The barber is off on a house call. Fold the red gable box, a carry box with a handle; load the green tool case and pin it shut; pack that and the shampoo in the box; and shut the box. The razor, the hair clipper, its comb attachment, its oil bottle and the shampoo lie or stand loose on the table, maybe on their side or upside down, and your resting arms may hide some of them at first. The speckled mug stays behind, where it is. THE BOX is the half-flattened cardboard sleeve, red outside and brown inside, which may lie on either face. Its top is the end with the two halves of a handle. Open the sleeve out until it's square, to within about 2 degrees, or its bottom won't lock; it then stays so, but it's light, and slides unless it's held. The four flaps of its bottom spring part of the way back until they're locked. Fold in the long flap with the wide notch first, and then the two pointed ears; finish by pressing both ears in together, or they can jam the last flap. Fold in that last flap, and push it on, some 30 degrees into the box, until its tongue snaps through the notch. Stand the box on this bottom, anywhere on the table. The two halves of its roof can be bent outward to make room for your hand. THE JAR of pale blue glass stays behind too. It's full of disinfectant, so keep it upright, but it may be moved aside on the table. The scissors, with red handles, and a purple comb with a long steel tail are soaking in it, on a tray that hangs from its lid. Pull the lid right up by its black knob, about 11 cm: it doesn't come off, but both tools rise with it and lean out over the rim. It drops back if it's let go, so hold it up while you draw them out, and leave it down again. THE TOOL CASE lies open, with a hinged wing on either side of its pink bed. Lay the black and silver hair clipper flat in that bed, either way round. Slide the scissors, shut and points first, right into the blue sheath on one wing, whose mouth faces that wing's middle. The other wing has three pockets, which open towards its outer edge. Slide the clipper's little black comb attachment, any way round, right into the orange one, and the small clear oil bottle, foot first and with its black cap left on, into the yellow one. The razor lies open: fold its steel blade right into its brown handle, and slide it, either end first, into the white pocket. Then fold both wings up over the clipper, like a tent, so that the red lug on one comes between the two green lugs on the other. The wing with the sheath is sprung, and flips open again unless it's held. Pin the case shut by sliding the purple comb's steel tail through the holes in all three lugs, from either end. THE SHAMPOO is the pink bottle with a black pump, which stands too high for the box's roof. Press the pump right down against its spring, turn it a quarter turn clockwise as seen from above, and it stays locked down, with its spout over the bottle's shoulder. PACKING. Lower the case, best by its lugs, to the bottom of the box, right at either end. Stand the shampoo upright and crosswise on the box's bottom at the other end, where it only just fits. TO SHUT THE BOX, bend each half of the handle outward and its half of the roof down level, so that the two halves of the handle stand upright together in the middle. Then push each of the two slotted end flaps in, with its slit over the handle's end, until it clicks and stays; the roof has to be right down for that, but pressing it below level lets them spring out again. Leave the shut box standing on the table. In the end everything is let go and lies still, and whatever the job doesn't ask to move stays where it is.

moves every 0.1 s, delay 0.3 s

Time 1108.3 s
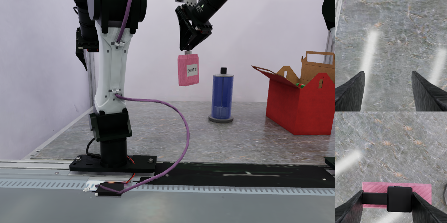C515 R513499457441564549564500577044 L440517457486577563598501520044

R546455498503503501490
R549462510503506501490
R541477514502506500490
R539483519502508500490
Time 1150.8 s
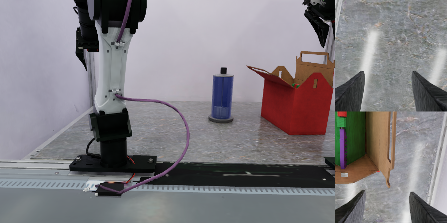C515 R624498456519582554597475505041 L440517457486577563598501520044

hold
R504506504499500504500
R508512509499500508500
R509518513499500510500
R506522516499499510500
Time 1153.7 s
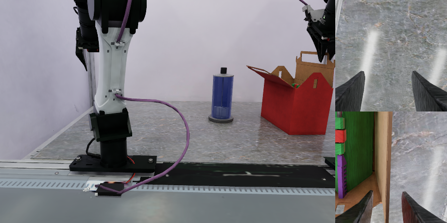C515 R628510465509584553599486505002 L440517457486577563598501520044

hold
hold
hold
hold
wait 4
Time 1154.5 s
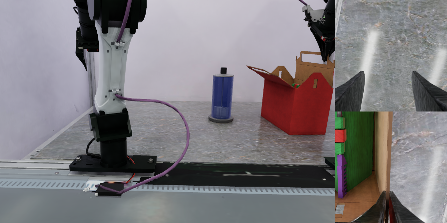C515 R628510465509585553599486505002 L440517457486577563598501520044

hold
R493501499500500501499
R487502498500500502499
R482504498500500504499
R478506497500501505499
R476510497500501506499
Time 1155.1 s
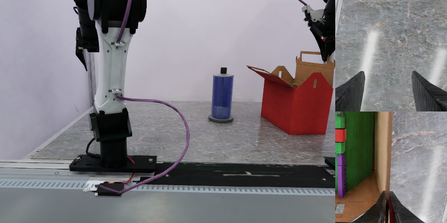C515 R628510465509585552599486505002 L440517457486577563598501520044

R477512497500501506499
R479515497501501506499
R482516498501501506499
R485517498502501505499
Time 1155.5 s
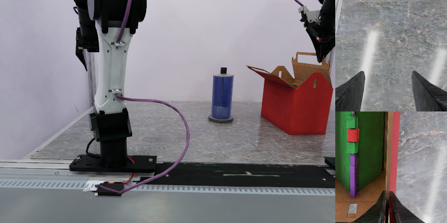C515 R622512464505586551599491506002 L440517457486577563598501520044

R488516499502501504499
R491516499502501503499
R494513499503501502499
R495510499504501502499
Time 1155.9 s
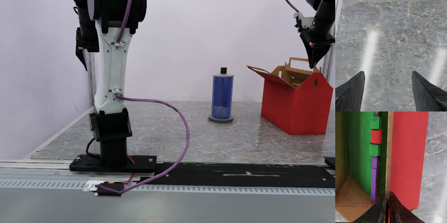C515 R617518464499587550600497506002 L440517457486577563598501520044

R497507500504501502499
R498504500504501502499
R498501500504501501499
R498502500505501502499
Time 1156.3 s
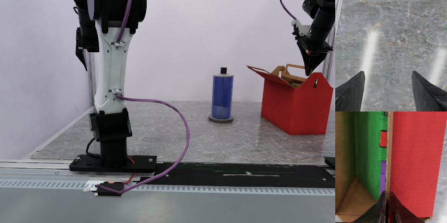C515 R615523464497587548600500506002 L440517457486577563598501520044

R497503500505500502499
R498502500505501502499
R498498500505500502499
R498498500504500502499
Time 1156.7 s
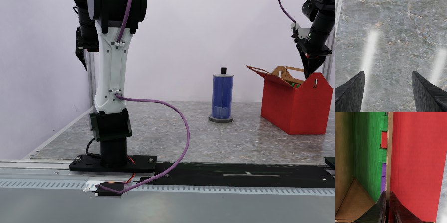C515 R615526464497588548600500506002 L440517457486577563598501520044

R497498500503500502499
R497498500503500502499
R498498500503500502499
R498498500503500502499
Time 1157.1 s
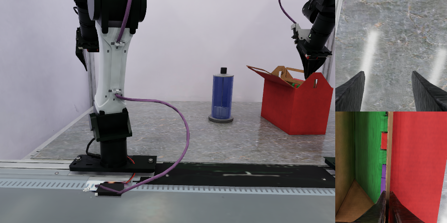C515 R615526464497587549600500506002 L440517457486577563598501520044

R498498500503500502499
R498498500
R498499499
R498499499
R498499499
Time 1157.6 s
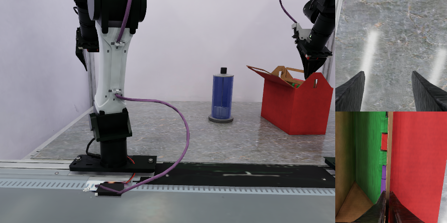C515 R615526464497586552600500506002 L440517457486577563598501520044

R498499499
R498499499
R498499499
R498499499
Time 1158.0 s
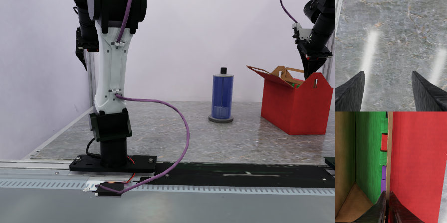C515 R615526464496585552600501506002 L440517457486577563598501520044

R498499499
hold
hold
hold
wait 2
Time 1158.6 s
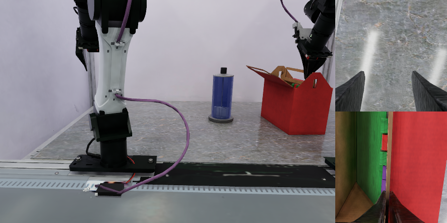C515 R615525464496585552600502505002 L440517457486577563598501520044

R501500500499500499523
R501500500499500499523
R502500500499500499519
R504500500
R505500500500501497500
R504500500500501497500
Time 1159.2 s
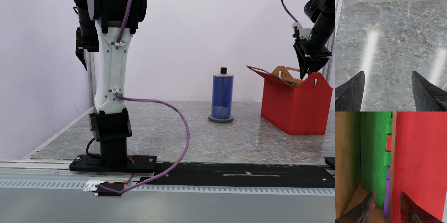C515 R614525464494585552600504506024 L440517457486577563598501520044

R504500500
R504500500
R504500500
R503494497
R502488493
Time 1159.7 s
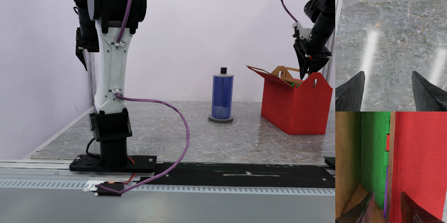C515 R614525464495585552600503505024 L440517457486577563598501520044

R502482490
R502475489
R496465486502499498518
R490459483503499496518
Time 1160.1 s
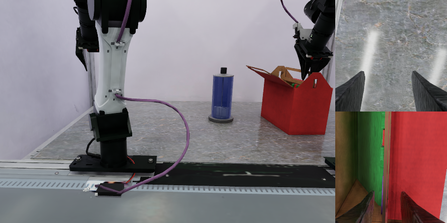C515 R615525462496586550600502504024 L440517457486577563598501520044

R477464488503499491514
R465473492502500488500
R471484496501502489500
R472490501500505488500
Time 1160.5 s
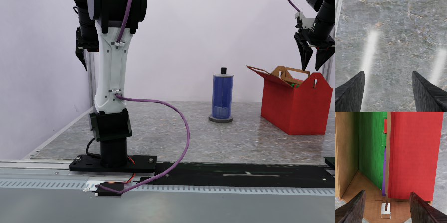C515 R612514459498585553600498506042 L440517457486577563598501520044

R474494505500507486500
R478494505501507487500
R471497505502505486500
R472501505503506484500
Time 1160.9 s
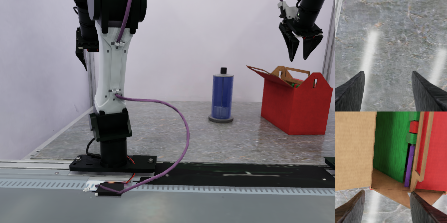C515 R602509459504584555599489510042 L440517457486577563598501520044

R477500506503506486500
R473505506503505486500
R479507505503506486500
R479506505504506486500
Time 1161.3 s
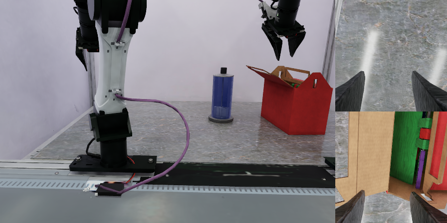C515 R588509461516582555596474510042 L440517457486577563598501520044

R484505503504504489500
R489504502503504491500
R493501503504504492500
R491500504504503492500
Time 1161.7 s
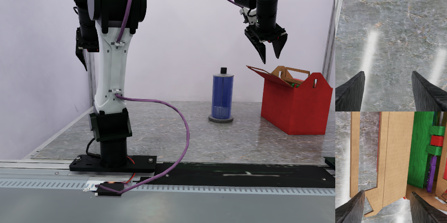C515 R580512462526579556593464508042 L440517457486577563598501520044

R489502503503502492500
R491504502502502492500
R493503502502502493500
R495502502502502493500
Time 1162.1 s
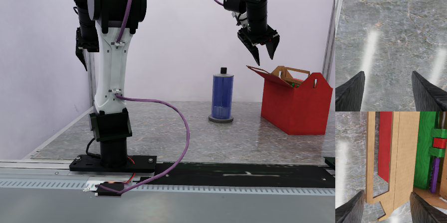C515 R577512463531576557591459506042 L440517457486577563598501520044

R494501501502502493500
R494501501502502494500
R497501501502502494500
R500501500501501495500
